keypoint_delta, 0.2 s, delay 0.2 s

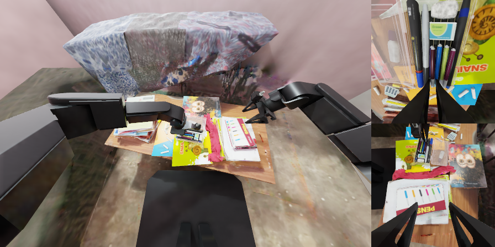R 266 405 276, -58 81 4, 7 0 100, 63. L -48 522 262, 2 100 7, -17 7 -98, 12. Base. Camera 572, -3 86 51, 100 4 0

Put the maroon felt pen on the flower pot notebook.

R500500500500500505500500496 L501501503501499507498500491 B500500500
